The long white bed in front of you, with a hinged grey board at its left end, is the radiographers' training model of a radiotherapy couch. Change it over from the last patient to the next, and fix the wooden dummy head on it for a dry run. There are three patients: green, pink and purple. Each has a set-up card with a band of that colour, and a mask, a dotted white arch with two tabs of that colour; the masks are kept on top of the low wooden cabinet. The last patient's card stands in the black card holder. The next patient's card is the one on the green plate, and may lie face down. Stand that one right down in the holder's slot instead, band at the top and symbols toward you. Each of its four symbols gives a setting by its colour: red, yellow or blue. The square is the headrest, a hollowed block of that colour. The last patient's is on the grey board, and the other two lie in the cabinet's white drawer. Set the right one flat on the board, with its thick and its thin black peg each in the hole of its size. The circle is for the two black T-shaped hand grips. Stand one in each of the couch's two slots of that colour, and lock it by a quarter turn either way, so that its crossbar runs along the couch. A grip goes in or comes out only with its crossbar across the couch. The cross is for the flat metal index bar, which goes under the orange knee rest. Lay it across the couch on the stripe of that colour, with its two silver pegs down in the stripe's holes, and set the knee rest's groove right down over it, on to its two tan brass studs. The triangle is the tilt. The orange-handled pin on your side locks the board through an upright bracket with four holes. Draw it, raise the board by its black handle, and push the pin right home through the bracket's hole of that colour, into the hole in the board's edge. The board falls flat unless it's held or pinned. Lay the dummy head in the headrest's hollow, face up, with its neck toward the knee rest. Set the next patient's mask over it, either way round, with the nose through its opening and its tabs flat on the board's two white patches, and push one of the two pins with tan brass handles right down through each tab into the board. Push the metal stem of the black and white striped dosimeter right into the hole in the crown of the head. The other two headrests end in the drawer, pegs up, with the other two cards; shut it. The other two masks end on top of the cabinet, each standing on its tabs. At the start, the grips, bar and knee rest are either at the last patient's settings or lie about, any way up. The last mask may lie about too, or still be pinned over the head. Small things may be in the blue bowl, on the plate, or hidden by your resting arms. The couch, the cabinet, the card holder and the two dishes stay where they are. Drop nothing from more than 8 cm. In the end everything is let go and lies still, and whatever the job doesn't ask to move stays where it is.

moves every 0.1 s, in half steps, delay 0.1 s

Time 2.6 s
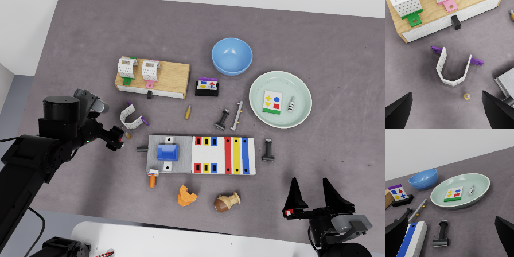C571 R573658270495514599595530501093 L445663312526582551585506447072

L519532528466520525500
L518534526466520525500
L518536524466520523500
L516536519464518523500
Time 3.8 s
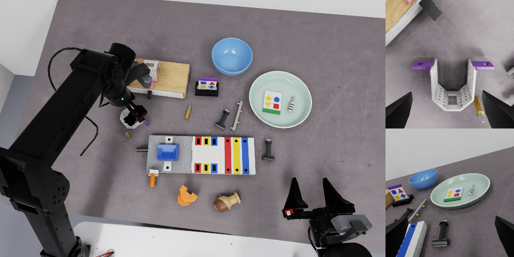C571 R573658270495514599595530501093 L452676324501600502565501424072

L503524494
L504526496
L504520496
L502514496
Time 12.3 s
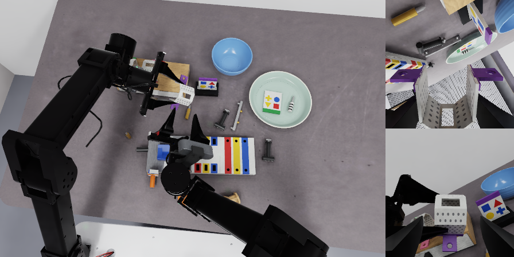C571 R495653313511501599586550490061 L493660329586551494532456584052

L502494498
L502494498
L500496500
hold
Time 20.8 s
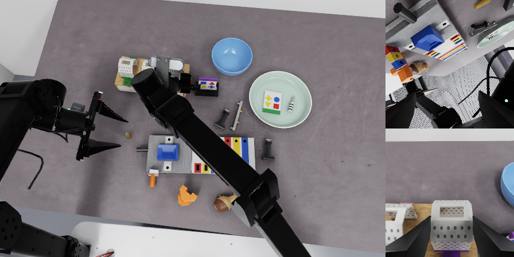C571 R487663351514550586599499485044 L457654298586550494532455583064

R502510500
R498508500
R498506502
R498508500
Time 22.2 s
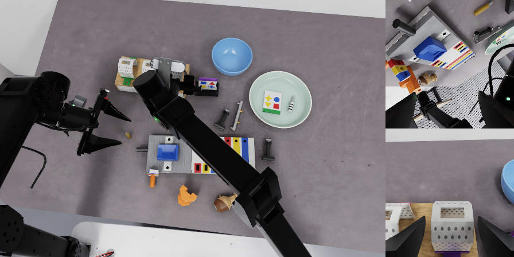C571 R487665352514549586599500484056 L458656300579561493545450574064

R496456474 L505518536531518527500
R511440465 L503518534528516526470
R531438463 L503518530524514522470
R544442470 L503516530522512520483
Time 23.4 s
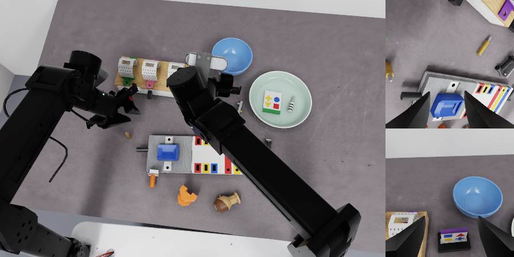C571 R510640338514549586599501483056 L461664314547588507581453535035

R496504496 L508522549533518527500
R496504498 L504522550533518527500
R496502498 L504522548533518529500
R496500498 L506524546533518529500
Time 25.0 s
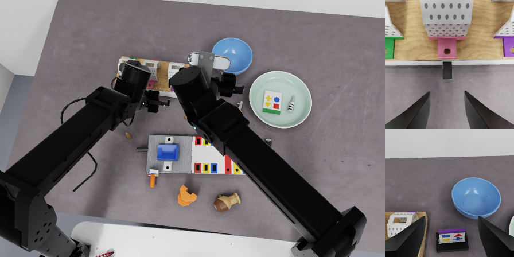C571 R510640338514549586599500484056 L465677334508587549599499485035

L501512514
L501504512
L499500512
L499500510
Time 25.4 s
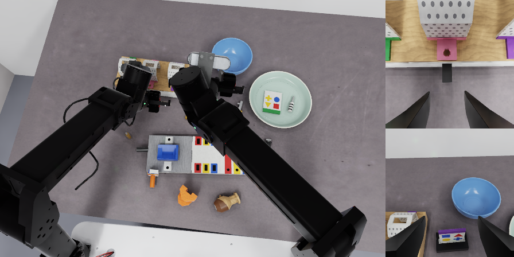C571 R510640338514549586599500484056 L465678334508587549599499485035

L499500510
L499500510
L499500508
L499500506
hold
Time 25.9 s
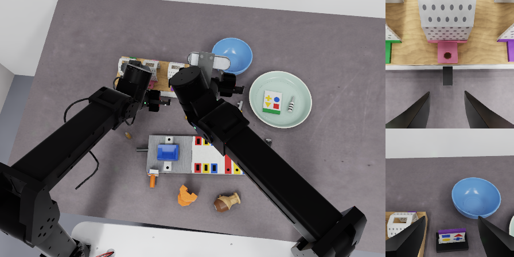C571 R510640338514549586599500484056 L465679335508586550599500485035

hold
hold
L501512510
L503524516
L503528516
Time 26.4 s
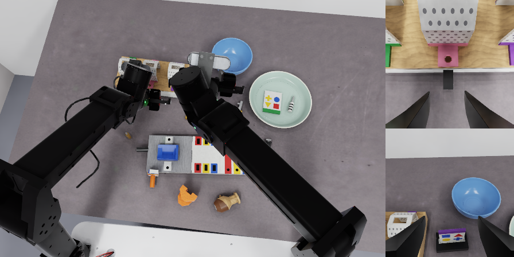C571 R510640338514549586599500484056 L465680337508586550599500485035

L503514510
L503508508
L503510510
L501514510
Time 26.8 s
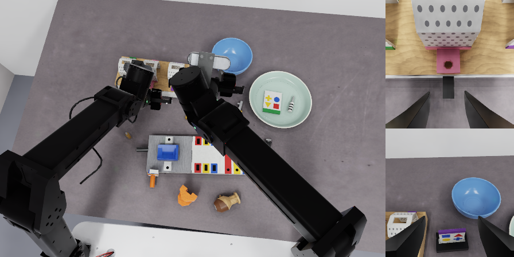C571 R510640338514549586599500484056 L465684339508586550599500485035

L501514508
L503512508
L505512508
L505508506
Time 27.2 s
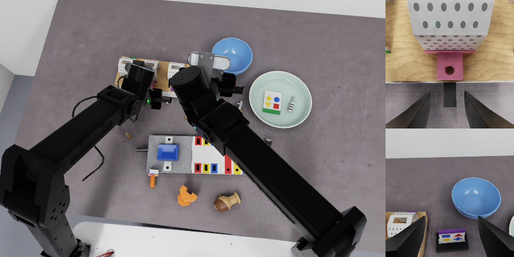C571 R510640338514549586599500484056 L465686340507586550599500485035

L502504502500502498466
L502502500500502498466
L502502500500502498481
L498502498500500500490
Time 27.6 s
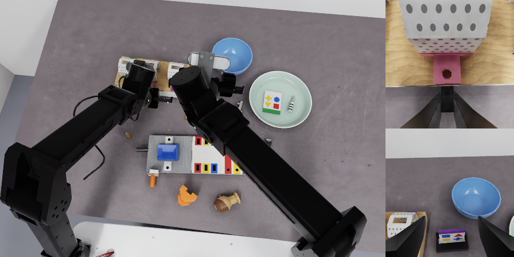C571 R510640338514549586599500484056 L466687341509586550599499484012

L498502498500500500489
L498502500500500500489
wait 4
L496502476
L492502455
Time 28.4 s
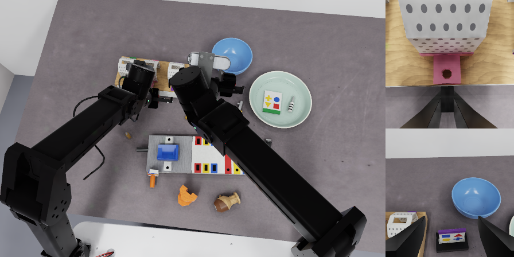C571 R510640338514549586599500484056 L466687340509586551599499484012

L491502443
L491502443
L493502446
L494502452
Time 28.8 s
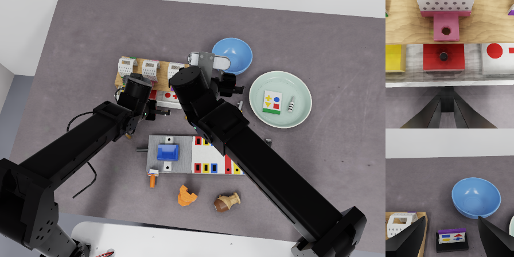C571 R510640338514549586599500484056 L464687330509586551599499484012

L494502460
L496502476
L498502480
L498502476
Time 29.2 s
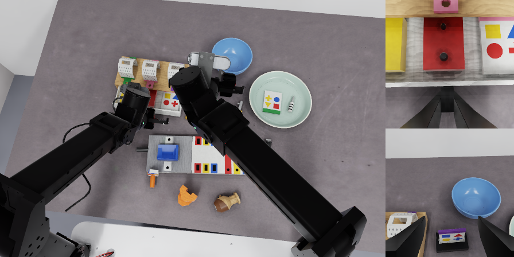C571 R510640338514549586599500484056 L463687325509585551599499484012

L496500474
L498500478
L498502480
L498502480
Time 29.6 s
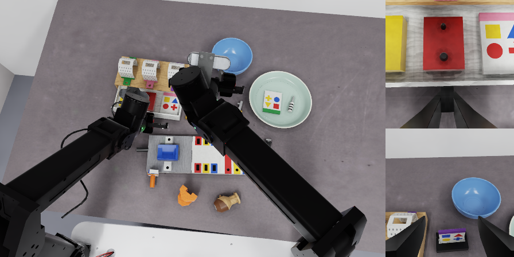C571 R510640338514549586599500484056 L463687322509586551599499484012

L498502480
L499500484
L499500490
L499500492
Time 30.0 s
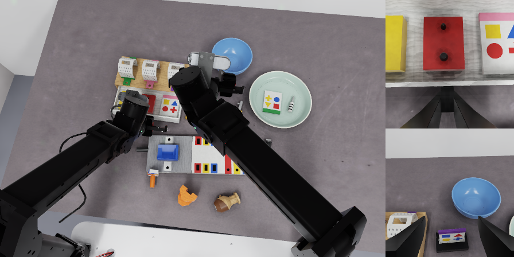C571 R510640338514549586599500484056 L463687320509585551599499484012

L499500492
L499500492
L499500492
L499502494
L500502496
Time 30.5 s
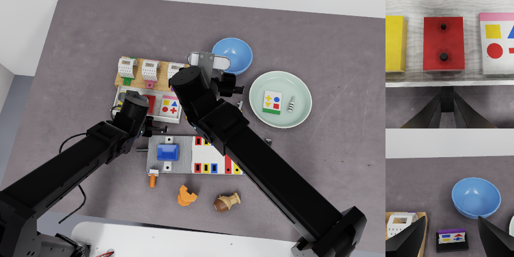C571 R510640338514549586599500484056 L462687319509586551599499484012

hold
hold
R521480486 L500502498498500500519
R540462474 L500502498498500500519
R546454472 L502500500500502500514
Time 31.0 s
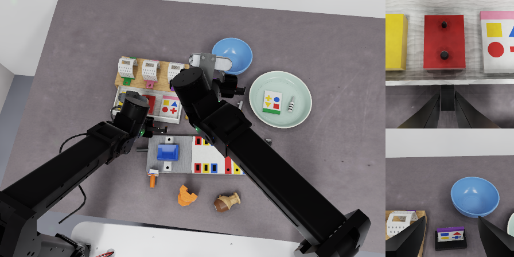C571 R512636335513549586599501485056 L462688318508587549599500484028

R548458472 L505496508
R551464467 L505496508
R548464470 L505496506
R546460470 L502484500
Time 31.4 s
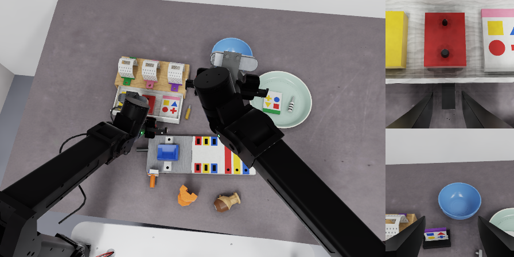C571 R521628331513548586599501484056 L462687318508586550599500484029

R547464468 L501472494
R547466468 L501468492
R526482482 L501462492
R509500493 L499458488
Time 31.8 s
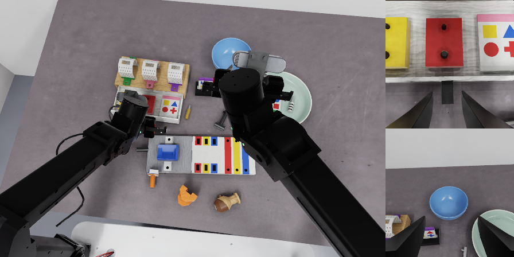C571 R529620325513548587599502484056 L462683317509586550599499484029

R502510498 L522448498516498499500
R500508500 L545446506532496495500
R500506500 L535466509526496496500
R500506500 L538476517522494496540
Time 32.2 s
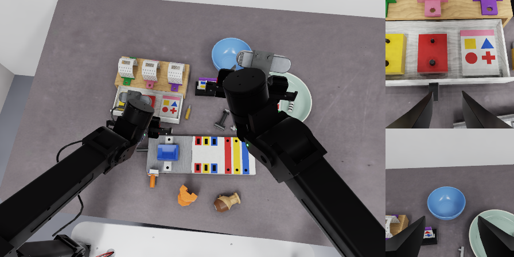C571 R530620325513548586599501484056 L467675317510580559599500483029

L552478523524492498540
L564476524528496496530
L565476530530494495511
L565478534530494495500
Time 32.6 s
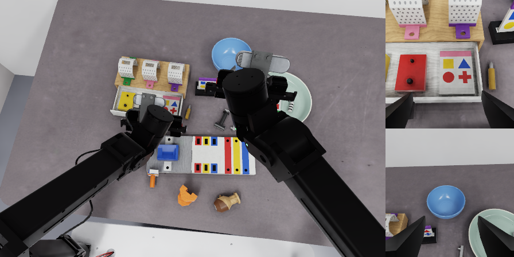C571 R530620325513549586599501484056 L478672320510570570599501485072

L565480530528494496500
L565480532528494496500
L567482534528494496500
L563486533526494496500
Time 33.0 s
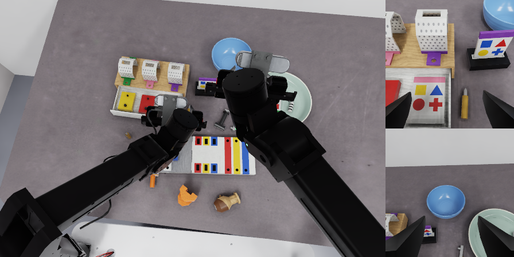C571 R530620325513549586599501484056 L493670326509556583599502487073

L561488533528494496500
L561490535530494495500
L559492533528496496500
L536492523518498496500
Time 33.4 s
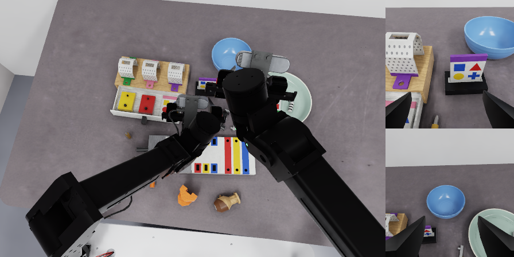C571 R530620325513549586599500484056 L504669332509543590599501490073

L524496524518498498500
L522500526520496498500
L522506524518496498500
L520502518516498499500
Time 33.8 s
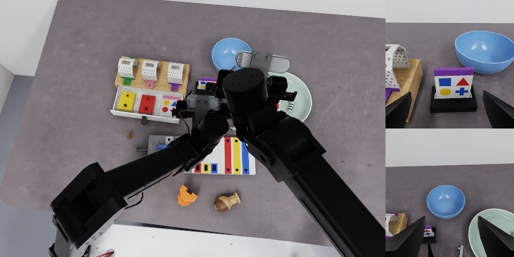C571 R530620325513549586599500484056 L509670336508532594600501491073

L516498517514498499500
L511498511510498499500
L505502510
L501506512
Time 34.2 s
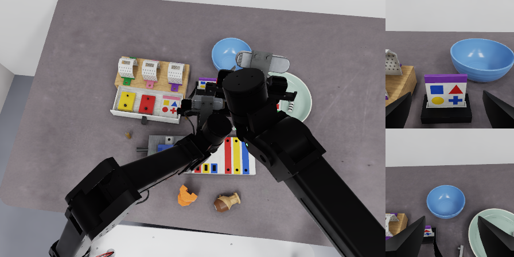C571 R530620325513549586599500484056 L512670339507525596600500492073

L499512512
L495514514
L497510512
L499504508
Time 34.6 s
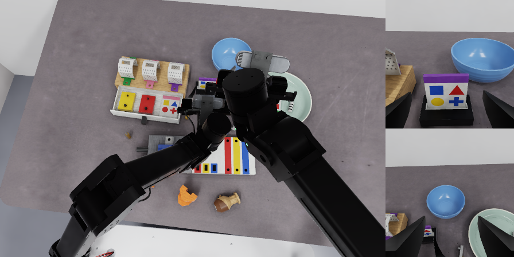C571 R530620325513549586599500484056 L512672340507525597600501493073

hold
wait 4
L501516512
L502528522
L500534524
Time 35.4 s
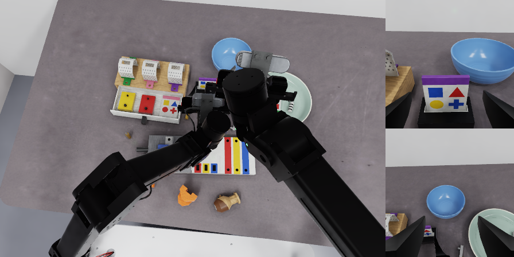C571 R530620325513549586599500484056 L512675343507525597600500493073

L499518514
L503510510
L503510512
L501516512
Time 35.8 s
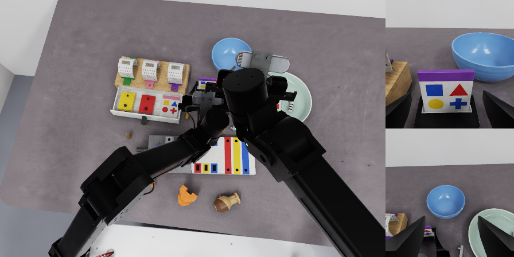C571 R530620325513549586599500484056 L512678346507525597600500493073

L499514510
L501512510
L501512510
L499512510
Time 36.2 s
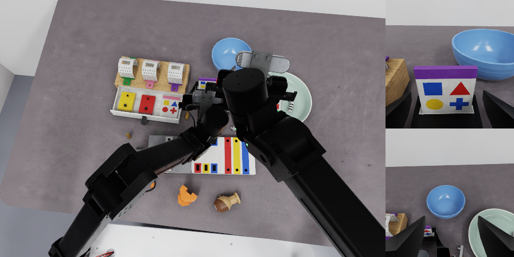C571 R530620325513549586599500484056 L512681348507525597600500493073

L501508506
L500504502502500500460
L500502500502500500460
L500502500500500500460
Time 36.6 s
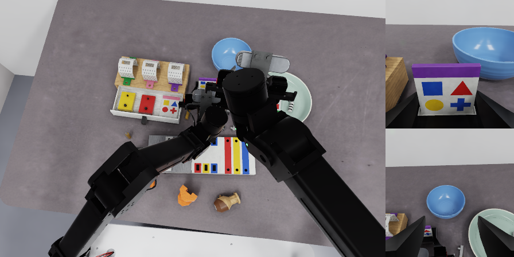C571 R530620325513549586599500484056 L512682349507524597600500493057

L500502498500500500460
L500502498500500500460
L500502498500500500460
hold
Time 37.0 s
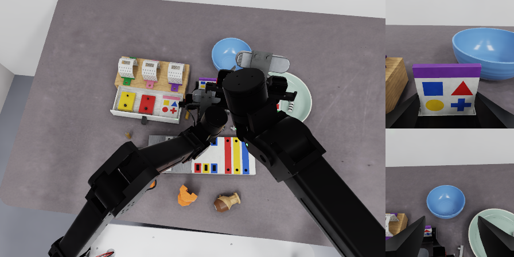C571 R530620325513549586599500484056 L512682349507524597600500493055

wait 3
R525500508 L500486500
R547500514 L500472498
R560498519 L500460498
R556496519 L502450500
R531498511 L497460494497506514490
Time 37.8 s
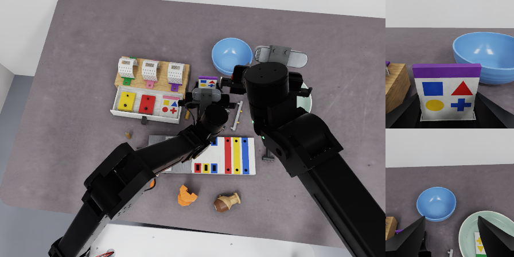C571 R541621328515550586599500483056 L512677348507525597600501493055

R506498503 L493470489496510528490
R494498499 L491478485495512537490
R496498498 L489486487494514541490
L489484485492516541490
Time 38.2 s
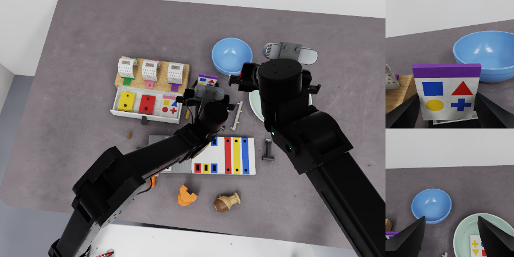C571 R542621328514550586599500484056 L510674346508530595597521485055

L489482485494516541490
L485482487494516541490
L485484487493516539490
L485484487493516539490
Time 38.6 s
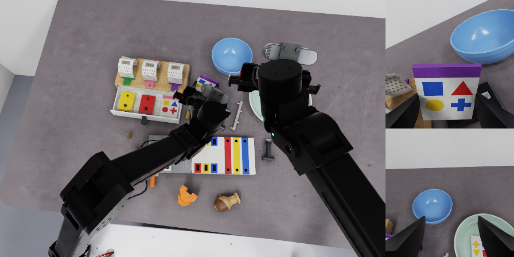C571 R542620328514549586599501484056 L508672343509536593588542475055

L485484487493516539490
L483484485491518539490
L479484486491518539490
L479484486493520537490
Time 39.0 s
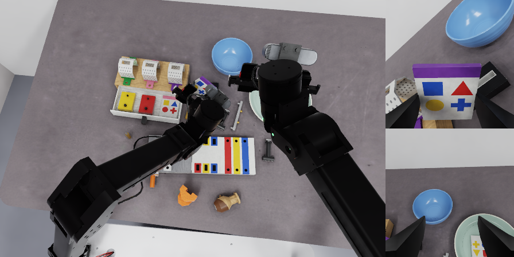C571 R542620328513549586599501484056 L506670340509544590571560464055

L481486488493520537490
L483486487491520535490
L483486485491522535490
L481484486493522535490
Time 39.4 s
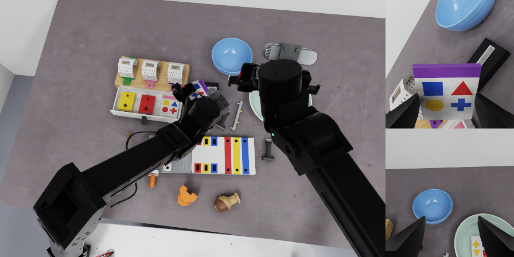C571 R542620328513549586599501484056 L502669337509551585549573452055

L481484486493522535490
L481488488491524535490
L483490489491524535490
L481488490491526533490
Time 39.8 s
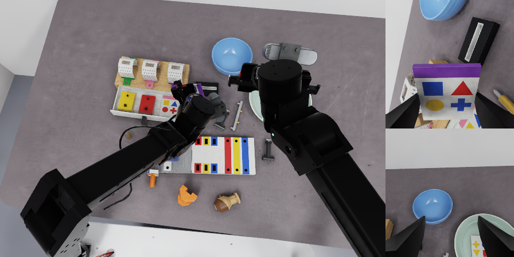C571 R542620328513549586599501484056 L498669334507559580520578441055

L481486488491526531490
L481484488491526531490
L481488488491526531490
L481488488491528531490
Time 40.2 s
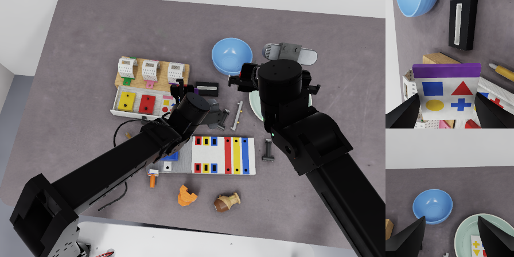C571 R542620328513549586599501484056 L494668332507565575496576435055

L479488488491528529490
L481488488491530529490
L483488489491530529490
L483490489488532527490
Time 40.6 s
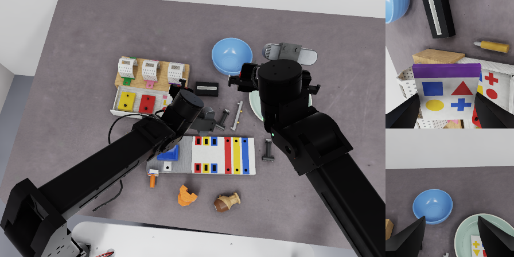C571 R542620328513549586599501484056 L490668329505572569466566433055

L481492490488532527490
L481492492488532525490
L483492491488532525490
L483494491488534525490
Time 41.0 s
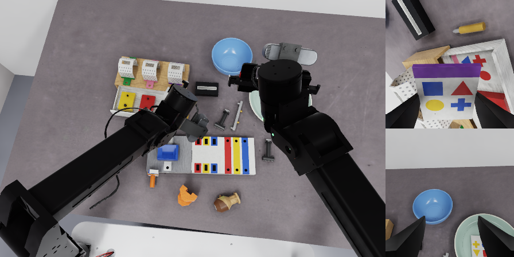C571 R542620328513549586599501484056 L487668328504578562446554436055

L481496490488534525490
L483498491488534523490
L485498493488536523490
L488500495486536521490
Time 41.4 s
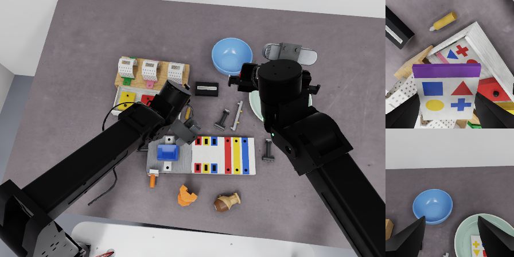C571 R542620328513549586599501484056 L483669327503583556426539446055

L486506495486536521490
L486512497484538522490
L490512499484538522490
L494512501484538520490
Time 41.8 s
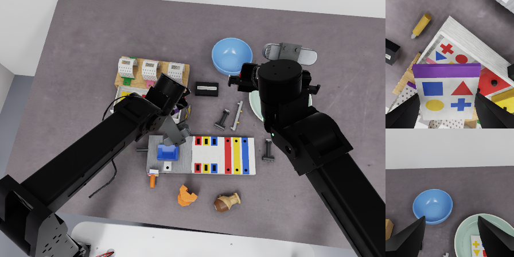C571 R542620328513549586599501484056 L481671327502588548411523461055

L494514503483538518490
L496514504483540518490
L498514504483540518490
L502514504483540516490
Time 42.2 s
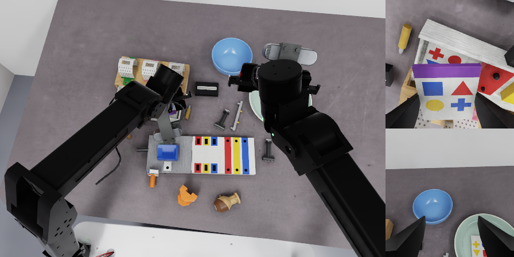C571 R542620328513549586599501484056 L480674329502592538401508485055

L502514504481540514490
L503516508481540514490
L505516508481542514490
L502512500487528509490
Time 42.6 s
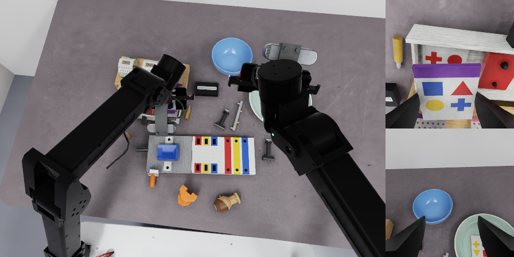C571 R542620328513549586599501484056 L482677332502595530400500506055

L497512492492512503490
L495514492
L496516496
L496512498
